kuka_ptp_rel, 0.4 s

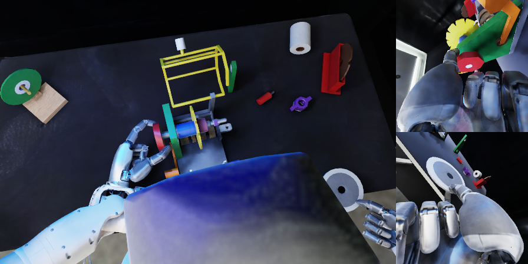R joints 48 -100 -38 103 18 21 22, 129 -395 44, 71 70 -12, 12 5 99, 1, tips -41 -89 195, -40 -97 194, -26 -75 100, -5 -78 94, 13 -85 83. L joints 25 -62 14 108 -45 -47 28, 351 112 114, 39 -91 -13, 88 41 -24, 69, tips -52 59 199, -54 142 200, -25 76 99, -4 78 94, 15 84 84. Camera 175 37 814, 25 -3 -97, -13 -99 0

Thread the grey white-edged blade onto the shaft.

R: PTP_REL {A1 4.44, A2 -7.37, A3 17.18, A4 2.56, A5 -29.44, A6 5.39, A7 -15.15}
R: GRIP(0.0)
L: GRIP(58.0)
